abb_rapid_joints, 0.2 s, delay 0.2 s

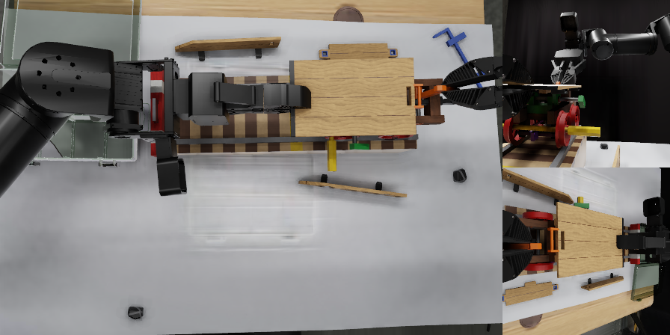R joints -35 -71 36 -90 -28 4 81, 430 -317 167, -1 70 -72, 100 1 0, 7. L joints -47 20 -60 -59 -66 -53 34, 421 -120 143, 0 -99 12, 1 -12 -99, 4. Camera 295 -1 699, 7 -10 -99, -1 -100 9
T_ROB_R: MoveAbsJ [-34.9,-71.1,35.8,-89.7,-28.5,3.9,81.2], vmax, fine, tool0;
T_ROB_R: g_MoveTo 6.7;
T_ROB_L: MoveAbsJ [-46.8,20.2,-60.1,-59.3,-65.8,-53.5,34.0], vmax, fine, tool0;
T_ROB_L: g_MoveTo 4.0;

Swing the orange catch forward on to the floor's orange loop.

T_ROB_R: MoveAbsJ [-41.5,-72.4,39.0,-104.1,-17.3,21.0,81.2], vmax, fine, tool0;
T_ROB_R: g_MoveTo 0.0;
T_ROB_L: MoveAbsJ [-46.8,20.1,-60.1,-59.3,-65.8,-53.4,34.0], vmax, fine, tool0;
T_ROB_L: g_MoveTo 0.0;
